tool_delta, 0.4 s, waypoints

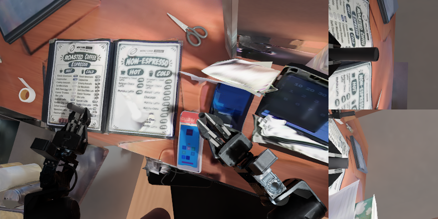R -64 704 30, -68 -5 73, 68 30 66, 17. L -438 768 63, 17 35 92, 98 0 -18, 18. Camera 871, -23 97 9, 97 23 0

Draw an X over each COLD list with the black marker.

R500500500500500500484 L503499498501501500482
